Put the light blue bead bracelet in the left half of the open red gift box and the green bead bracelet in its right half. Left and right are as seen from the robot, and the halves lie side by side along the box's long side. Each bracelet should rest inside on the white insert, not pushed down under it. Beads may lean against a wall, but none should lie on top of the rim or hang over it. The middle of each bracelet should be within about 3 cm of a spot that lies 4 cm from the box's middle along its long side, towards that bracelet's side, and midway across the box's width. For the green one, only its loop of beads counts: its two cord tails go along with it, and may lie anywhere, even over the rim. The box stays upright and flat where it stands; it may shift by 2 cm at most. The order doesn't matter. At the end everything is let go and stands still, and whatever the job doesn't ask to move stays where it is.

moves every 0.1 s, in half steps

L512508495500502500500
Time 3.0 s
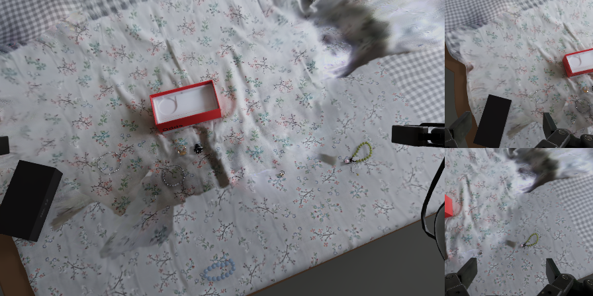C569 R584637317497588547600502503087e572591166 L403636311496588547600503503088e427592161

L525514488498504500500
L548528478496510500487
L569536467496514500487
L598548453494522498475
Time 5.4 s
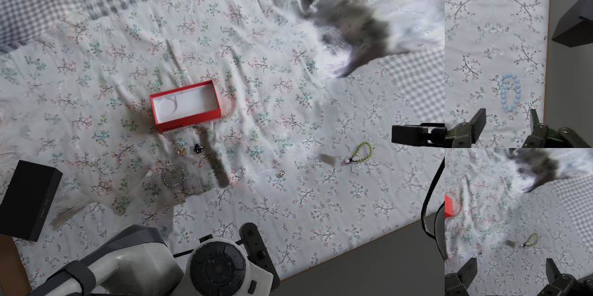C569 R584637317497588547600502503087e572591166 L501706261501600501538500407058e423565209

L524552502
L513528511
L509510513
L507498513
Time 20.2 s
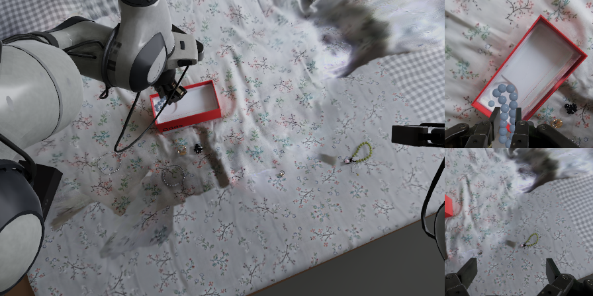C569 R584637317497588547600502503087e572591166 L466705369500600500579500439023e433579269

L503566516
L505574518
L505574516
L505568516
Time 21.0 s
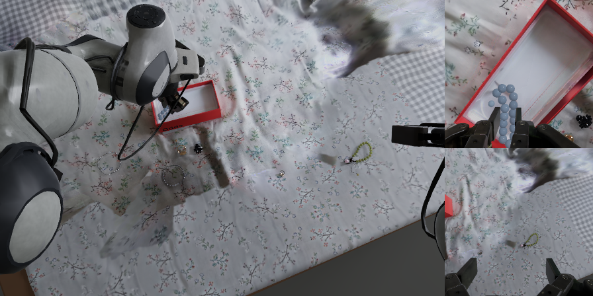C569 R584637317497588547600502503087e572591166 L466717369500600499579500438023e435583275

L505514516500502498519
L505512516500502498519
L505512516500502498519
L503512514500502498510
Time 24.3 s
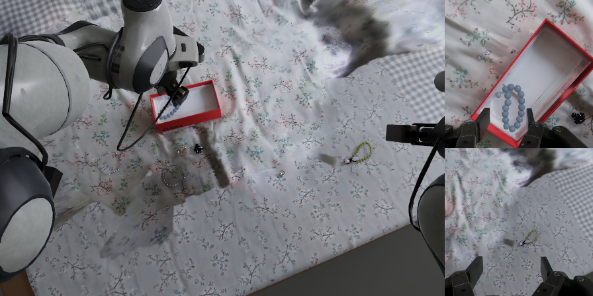C569 R586647320499591542600504495070e571584173 L466707371501600501578500438055e433580271

R542646559468544500484 L420384416498502502539
R545660566462552501495 L392402385498502502526
R547670570458556505500 L372428360498502502517
R546670574455556507500 L363446347498500500505
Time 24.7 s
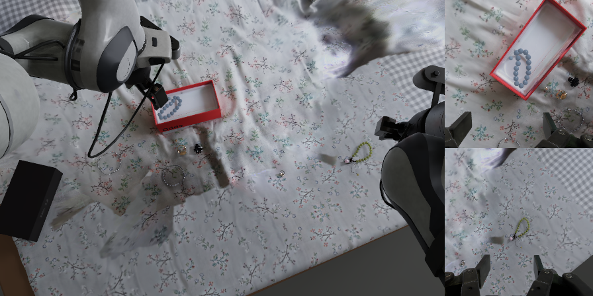C569 R591670326505596526595503470059e569569197 L452692360500600500578500438088e428570255

R542668577459554511500 L362456341
R540668577461552513500 L366458343
R533660569469544514500 L377460356
R527650560475536512500 L388460367
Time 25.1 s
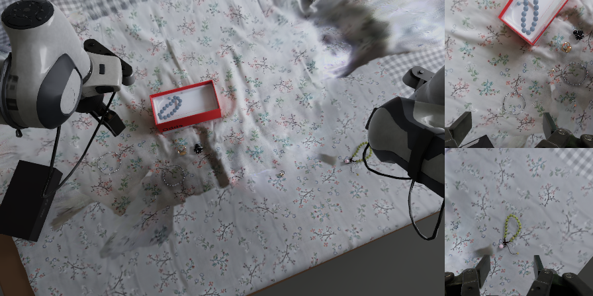C569 R596692333504600508586501449059e573562229 L434687343500600499578499438088e423564237

R518626550483526509500 L409466385
R511604539491518507500 L423470402
R504572528496512504500 L444478425
R500550520500508502500 L456482442
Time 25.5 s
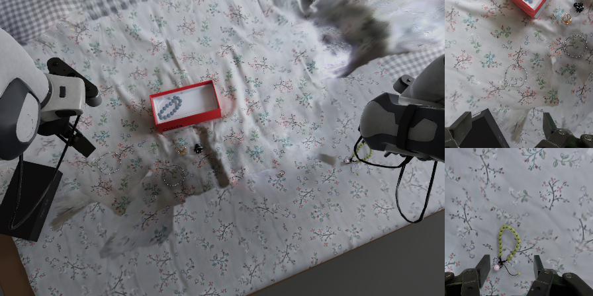C569 R599712338501600499580499441059e579565252 L421682328501600500579499438088e421563219

R499524514502506502500 L473490462
R499508510 L482494477
R497498510 L487496485
R497496508 L489496487
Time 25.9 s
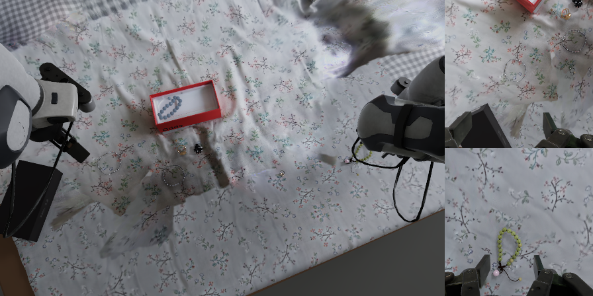C569 R599714338501600499580499440059e580566255 L419682325502600500579499438088e421564216

R497496508 L489496489
R497496508 L489496489
R498496506 L489496489
R498498504 L491496491
L494496494
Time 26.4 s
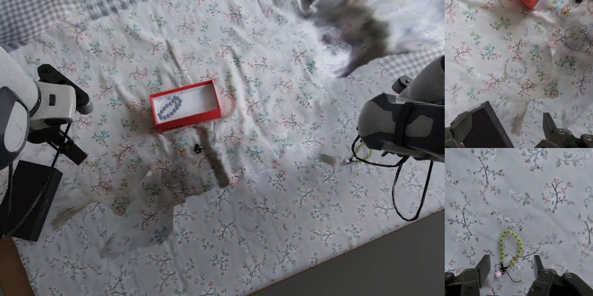C569 R599714339500600500579500439059e580566255 L418682324501600500578499438088e421564215

L498498498
hold
hold
hold
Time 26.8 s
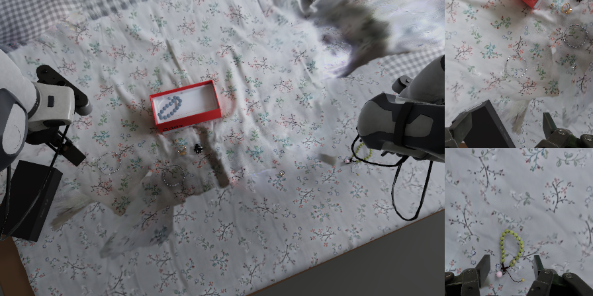C569 R598714339500600500579500439059e580566255 L418681324500600500578500438088e420564214

hold
hold
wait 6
R498512500
R498522502
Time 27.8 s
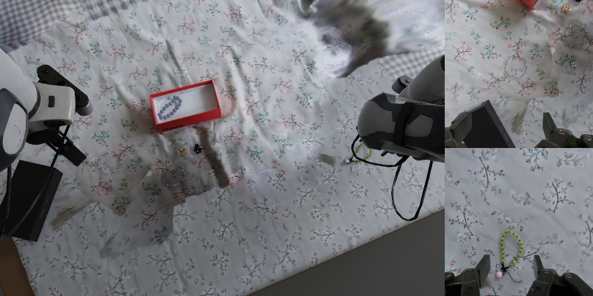C569 R598714340500600500579500439059e580566256 L418681324501600500578500437088e420564214

R496540504500498500500
R494556502498496500500
R496564500
R496564500
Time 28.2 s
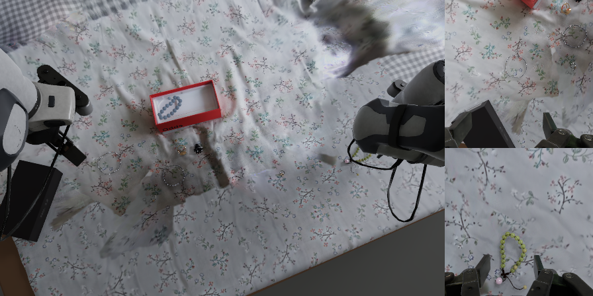C569 R598719340500600500579500439059e581568260 L418681324501600500578500437088e420564214

R500552502
R500538504
R502522506
R502512506
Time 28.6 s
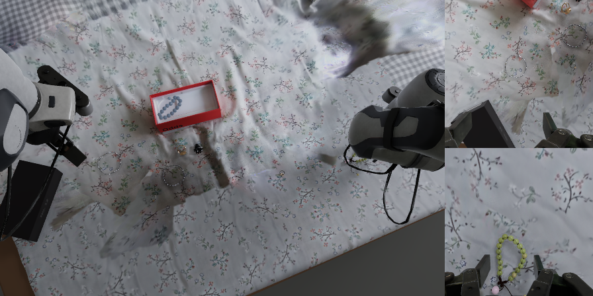C569 R597725339499600500579500439059e583570264 L418682324501600500578499437088e420564214

R502506506
R502504506
R502506506 L500498504
R502506504 L500498504
R502506504
R502506502
R502504502
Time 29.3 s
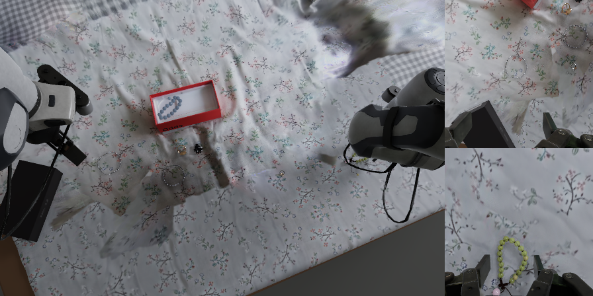C569 R597725340499600500579500439059e583571265 L418681324501600500578500437088e420564214

hold
hold
R504500498
R504498498
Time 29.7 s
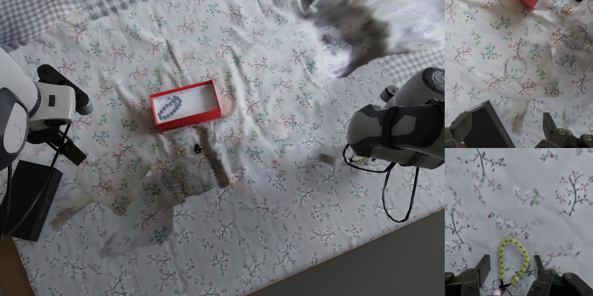C569 R597726340500600500580500440059e583571266 L418681324501600500578499438088e420564214

R504498498
hold
hold
hold
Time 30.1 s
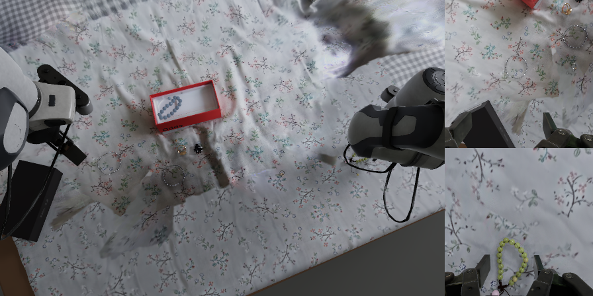C569 R598726340500600500580500440059e583571266 L418681324501600500578499438088e420564214

hold
R500498498500500500460
R500498498500500500460
R500498498500500500460
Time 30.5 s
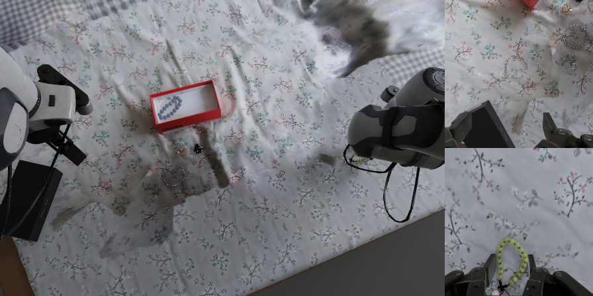C569 R598726340500600500580500440044e583571266 L418681324501600500578499438088e420564214

R500498498500500500460
R500498498500500500471
R500498498500500500480
R500486498500500500481
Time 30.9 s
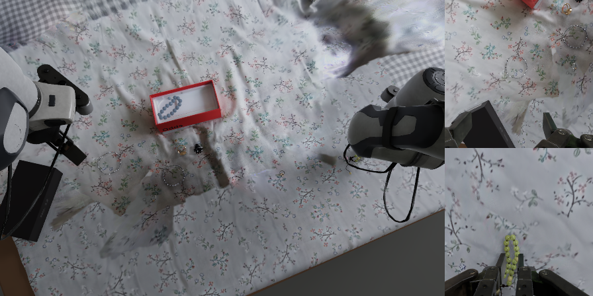C569 R598726340500600500580500440019e583571265 L418681324501600500578499438088e420564214

R500474498500500500481
R498446498
R498420498
R480390498500504500490
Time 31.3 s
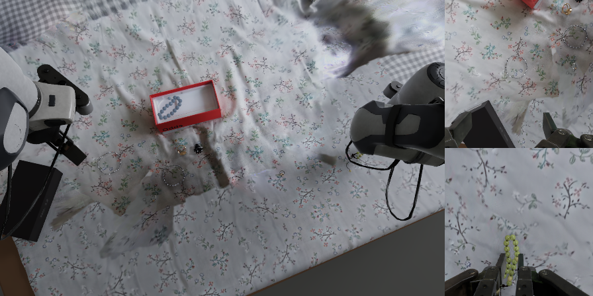C569 R598722341500600500580500440018e582570263 L418681324501600500578499438088e420564214

R462370501500508500490
R437382507498512502490
R417400510498514502490
R419432510498512502490
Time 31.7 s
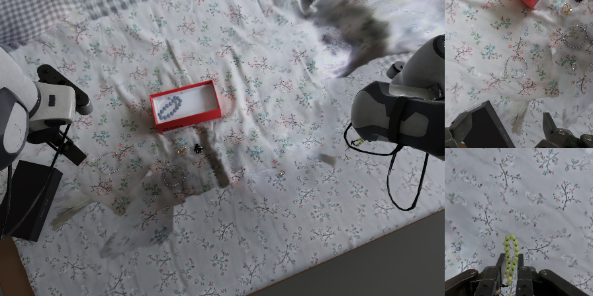C569 R591704344501600501578500437018e577564250 L418681324501600500578499438088e420564214

R427460508498510502490
R454482502496506504490
R474492498496506504490
R488496495496504504490
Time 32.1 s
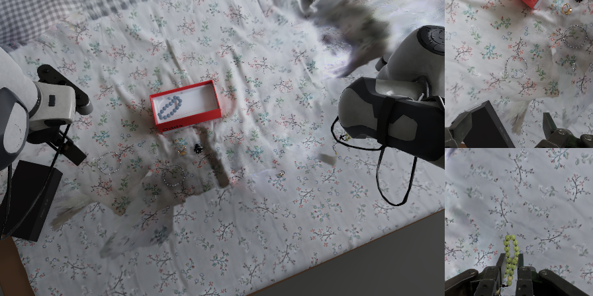C569 R584701345502600502577500436018e575564248 L418681324501600500578499438088e420564214

R490496495496506504490
R490496495496504504490
R490496495496504504490
R492496497496504504490
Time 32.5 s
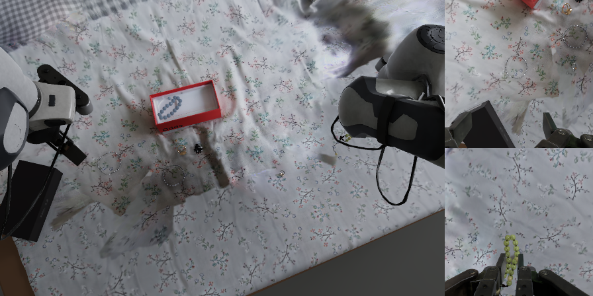C569 R584701344501600501577499436018e575564248 L418681324501600500578499438088e420564214

R492496501
R494498502
hold
hold
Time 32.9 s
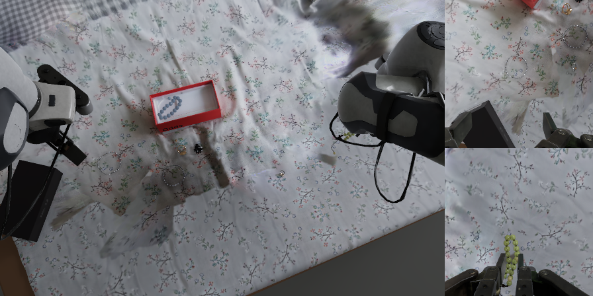C569 R583700345500600500576500435018e575564248 L418681324501600500578499438088e420564214

hold
hold
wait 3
R484502505
R469502510
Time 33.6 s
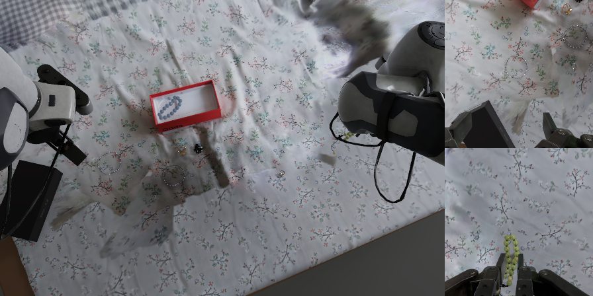C569 R583700345500600500576500435018e575564248 L418681324500600500578500438088e420564214

R440504519500502500490
R418504528500506500490
R385506539500510500490
R362508548500512500490
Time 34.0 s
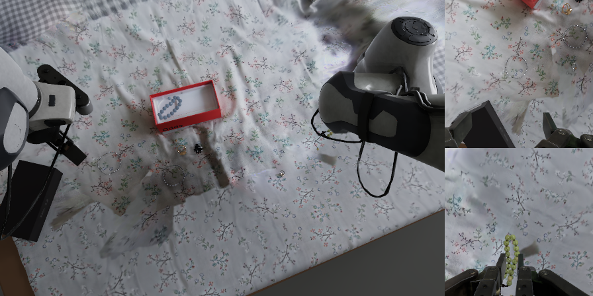C569 R570700348500600500574500433018e573564250 L418681324500600500578500438088e420564214

R341508554500514500490
R333510559500514498490
R331512561498516498490
R332512565498516496490
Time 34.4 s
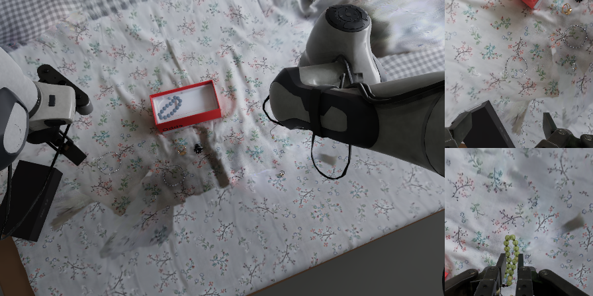C569 R547700353498600500569502428018e570566256 L418681324500600500578500438088e420564214

R338514568498518494490
R340516572500518494490
R342516574500516494490
R342516574501514492490
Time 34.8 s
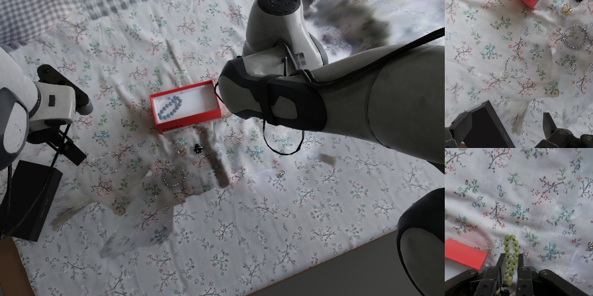C569 R517700362497600499561501421018e563573268 L418681324500600500578500438088e420564214

R352516571501512492490
R360516569503512492490
R383516565503508492490
R405514559503506490490
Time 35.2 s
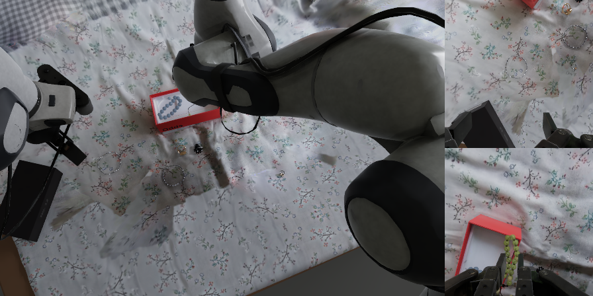C569 R494701368496600498556500417018e556581278 L418681324500600500578500438088e420564214

R434512551505504490490
R456510545505502490490
R481508537507502490490
R500506528507500490490
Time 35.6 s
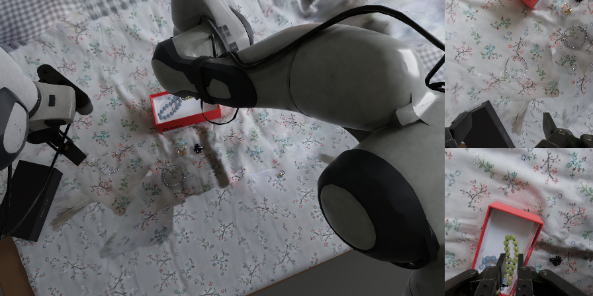C569 R485702372495600497555500416018e552586283 L418681324500600500578500438088e420564214

R510506523507500488490
R515504519507500488490
R513504517507500488490
R513504517507500488490
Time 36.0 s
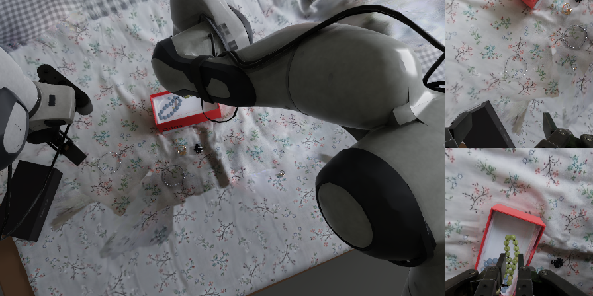C569 R486702373497600498555500416018e551587283 L418681324500600500578500438088e420564214

R507504513507500490490
R503504508504500494490
R502504504
R502502504
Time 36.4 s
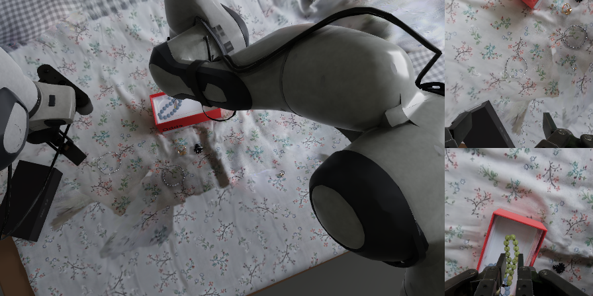C569 R486703374501600500555500416018e550587283 L418681324500600500578500438088e420564214

hold
hold
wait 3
R498510500
R498518502
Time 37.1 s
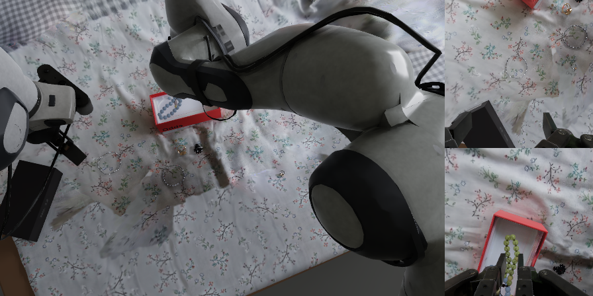C569 R487703375501600500555500416018e550587283 L418681324500600500578500438088e420564214

R498534504
R498546506
R497554510
R495558512502498502490
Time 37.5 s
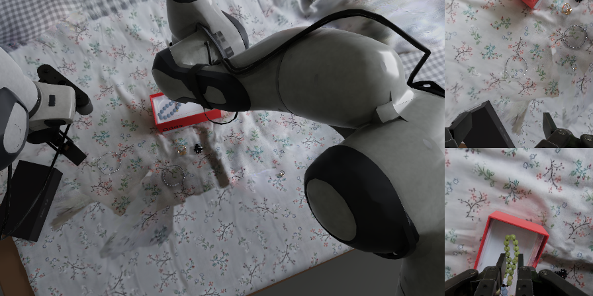C569 R487709374501600499555498416018e549590285 L418681324500600500578500438088e420564214

R495554510
R493546510
R493534508
R493524508
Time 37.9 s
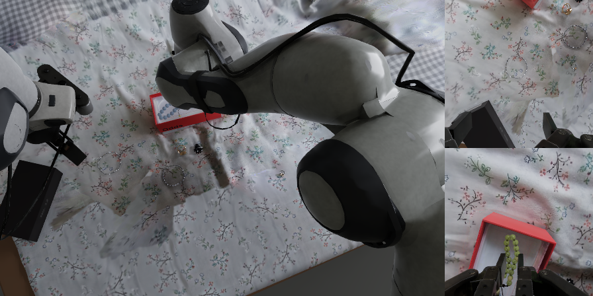C569 R487716374501600498555498417018e548593288 L418681324500600500578500438088e420564214

R493512508
R495506508
R495500508504500502526
R495500508504500502526
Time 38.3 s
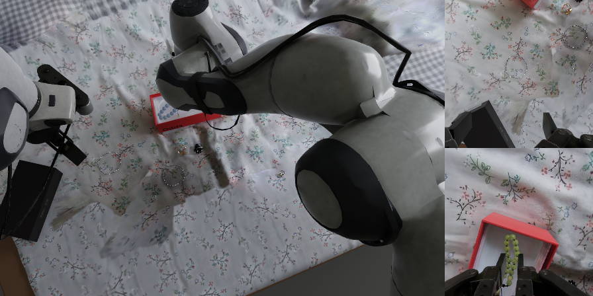C569 R487717375501600498555498417022e548594288 L418681324500600500578500438088e420564214

R496502506504500502526
R496502506504498502519
R498502504502498500507
hold
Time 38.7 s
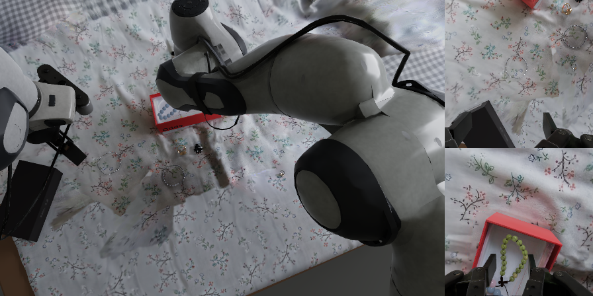C569 R486717376500600500555500417044e548594288 L418681324500600500578500438088e420564214

hold
hold
R500486500
R500472500
R500444500500500500508
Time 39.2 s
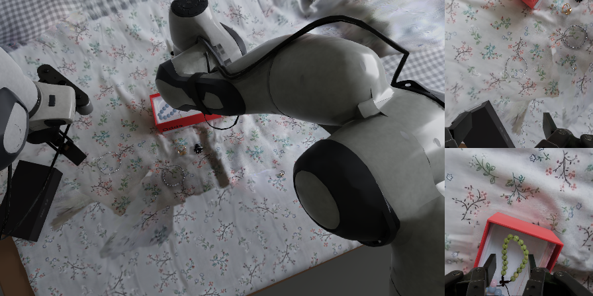C569 R486717376500600501555500417044e548593288 L418681324500600500578500438088e420564214

R502418496500500500508
R505388490498500500540
R507370485496500500536
R506372478494500500535
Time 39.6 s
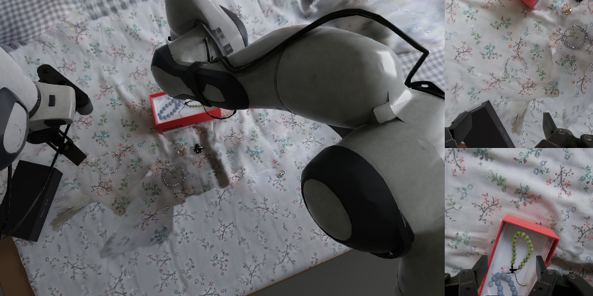C569 R486703379501600504555502417071e549589285 L418681324500600500578500438088e420564214

R502384476492500501523
R498414472492498503510
R494438471490498503500
R494466471490498505500
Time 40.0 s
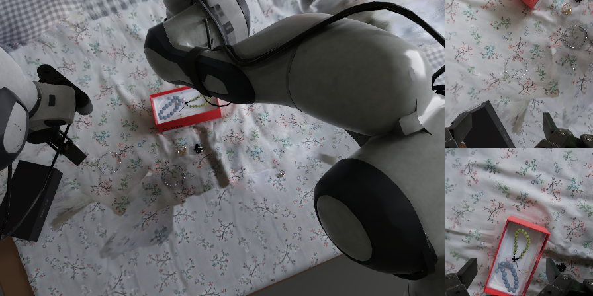C569 R487690379502600505555503417087e550584280 L418681324500600500578500438088e420564214

R492482473490500505500
R492490475490500505500
R494490475490500505500
R494490475490500505500
R494490475490500505500
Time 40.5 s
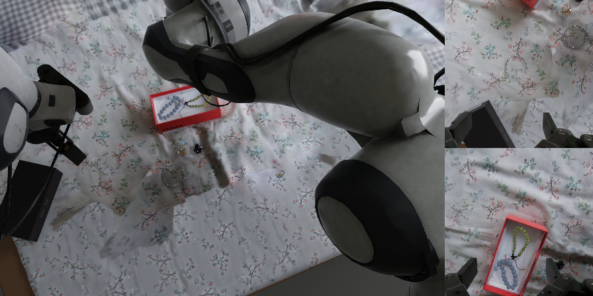C569 R487690378502600503555502417087e550584280 L418681324500600500578500438088e420564214

R496490480492498503500
R497490486494498502500
R499492492
R500496498
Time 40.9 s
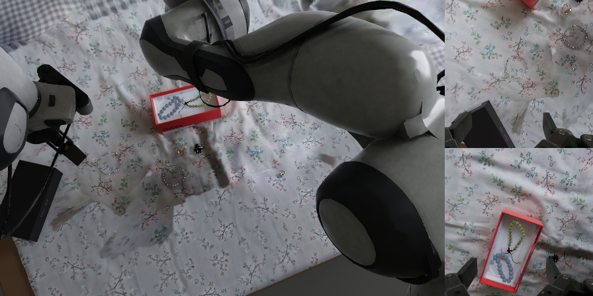C569 R486689375501600500556500417087e550584279 L418681324500600500578500438088e420564214

hold
R504502502
hold
hold
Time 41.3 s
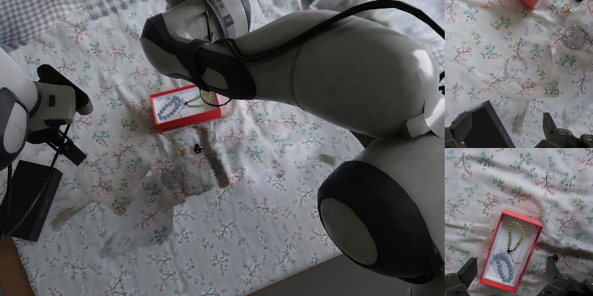C569 R487688376501600500556499417087e551583280 L418681324500600500578500438088e420564214

hold
hold
hold
hold
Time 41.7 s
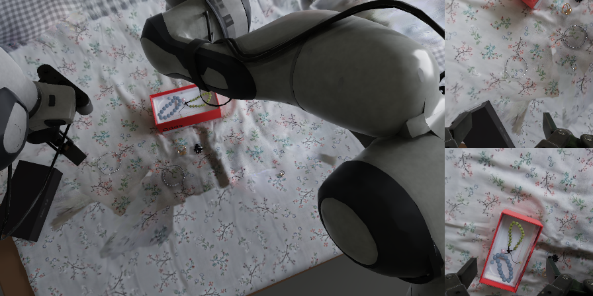C569 R486688375501600500556499417087e551583280 L418681324500600500578500438088e420564214

hold
hold
hold
hold
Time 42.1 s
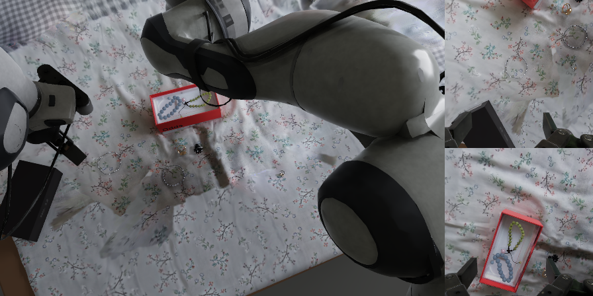C569 R486688375501600500556499417087e551583280 L418681324500600500578500438088e420564214

hold
hold
hold
hold
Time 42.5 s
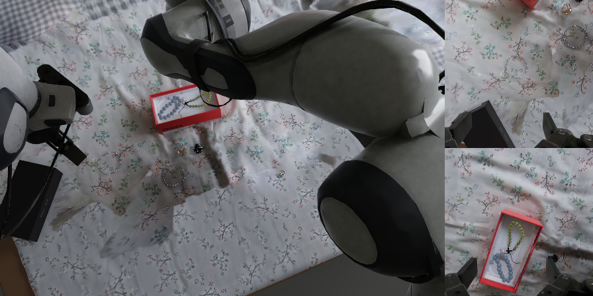C569 R487689375501600499556499417087e551584280 L418681324500600500578500438088e420564214

done
